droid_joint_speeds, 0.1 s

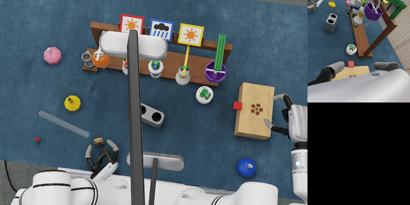R joints -3 -60 8 -112 -91 79 2, 309 -324 238, 44 70 -57, 89 -24 38, 60, tips -4 83 137, -15 134 153, -14 79 81, -30 80 71, -46 83 61. L joints 10 -120 25 -37 118 99 116, 176 205 46, 87 36 -35, 38 -92 1, 53, tips 2 82 133, 19 130 150, 18 80 81, 34 81 71, 54 79 71. Camera -4 -1 1354, 26 3 -97, 11 -99 0

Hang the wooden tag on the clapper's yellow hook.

[0.00, 0.00, 0.00, 0.00, 0.00, 0.00, 0.00, 0.41, 0.000, 0.000, 0.000, 0.000, 0.000, 0.000, 0.000, 0.000, 0.000, 0.000, 0.000, 0.000, 0.000, 0.000, 0.000, -0.07, 0.03, -0.03, -0.08, -0.02, -0.07, 0.02, 0.57, -0.006, 0.028, -0.026, 0.004, -0.032, -0.005, 0.000, 0.000, 0.000, 0.000, 0.000, 0.000, 0.000, 0.000, 0.000]
